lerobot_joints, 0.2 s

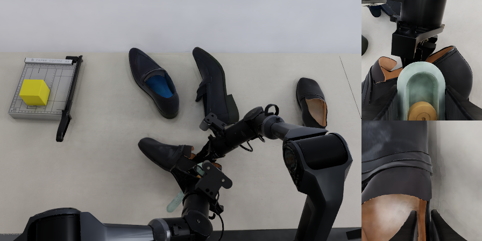R joints 12 119 -60 59 61 -79, 290 -90 40, -22 71 -67, 64 -41 -65, 13. L joints -79 112 -66 66 47 -79, 217 -86 108, 70 -20 -68, -58 -72 -39, 42. Camera -11 3 859, 47 -5 -88, -4 -100 4
{"right_j1.pos": 11.9, "right_j2.pos": 119.4, "right_j3.pos": -60.3, "right_j4.pos": 59.3, "right_j5.pos": 60.9, "right_j6.pos": -78.7, "right_grip.pos": 13, "left_j1.pos": -78.8, "left_j2.pos": 111.7, "left_j3.pos": -66.0, "left_j4.pos": 66.3, "left_j5.pos": 47.0, "left_j6.pos": -79.4, "left_grip.pos": 42}

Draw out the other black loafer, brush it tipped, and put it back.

{"right_j1.pos": 11.9, "right_j2.pos": 119.4, "right_j3.pos": -60.3, "right_j4.pos": 59.3, "right_j5.pos": 60.9, "right_j6.pos": -78.7, "right_grip.pos": 0, "left_j1.pos": -73.0, "left_j2.pos": 105.2, "left_j3.pos": -58.6, "left_j4.pos": 62.1, "left_j5.pos": 43.2, "left_j6.pos": -76.7, "left_grip.pos": 0}
